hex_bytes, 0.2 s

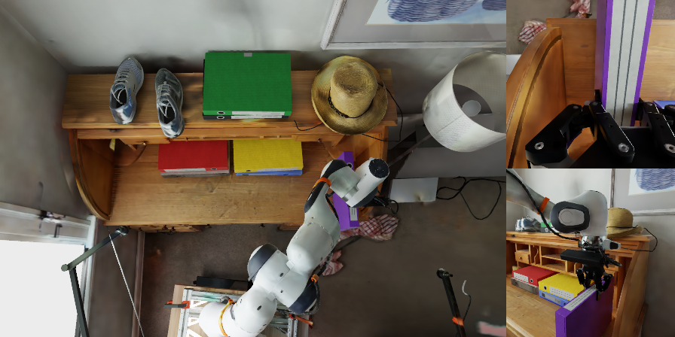R 404 1405 270, 0 100 0, -100 0 -2, 39. Camera 1794, 0 97 25, 100 0 0

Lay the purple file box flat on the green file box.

8F29275F98567D277BFFB
